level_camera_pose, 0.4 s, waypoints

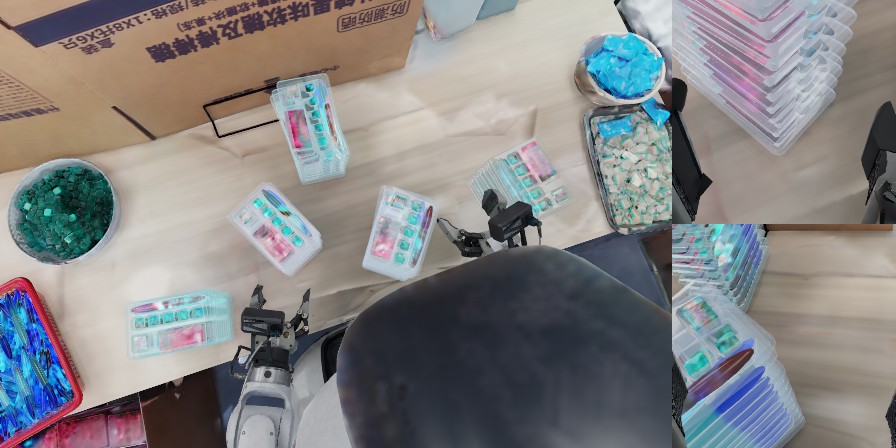R 226 789 183, -53 23 81, 84 16 51, 102. L -101 864 33, 9 31 95, 100 0 -9, 79. Camera 1024, 0 98 19, 100 0 0
R557697296447523581584516551102 L475716258509531595600500491079

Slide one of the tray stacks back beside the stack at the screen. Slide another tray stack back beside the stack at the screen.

R554706273440518578578533553088 L482729258508532595600500492072
